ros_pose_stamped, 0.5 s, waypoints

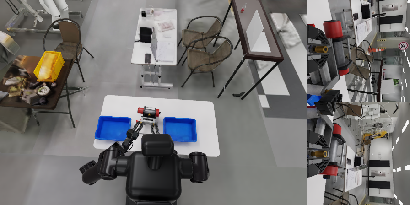R 417 8 222, 97 20 -11, 20 -98 -1, 15. L 431 125 215, 89 -40 -23, -41 -91 -1, 15. Camera -139 14 1605, 49 0 -87, 4 -100 2
right_pose: {position: {x: 0.4169, y: 0.0082, z: 0.2220}, orientation: {x: -0.742, y: -0.071, z: -0.663, w: 0.071}}
right_gripper: {position: 0.0149}
left_pose: {position: {x: 0.4311, y: 0.1253, z: 0.2150}, orientation: {x: 0.767, y: -0.167, z: 0.606, w: 0.128}}
left_gripper: {position: 0.0149}

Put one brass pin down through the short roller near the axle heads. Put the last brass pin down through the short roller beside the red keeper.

right_pose: {position: {x: 0.4159, y: 0.0088, z: 0.2204}, orientation: {x: -0.749, y: -0.079, z: -0.654, w: 0.064}}
right_gripper: {position: 0.0000}
left_pose: {position: {x: 0.4312, y: 0.1253, z: 0.2089}, orientation: {x: 0.764, y: -0.167, z: 0.611, w: 0.128}}
left_gripper: {position: 0.0000}
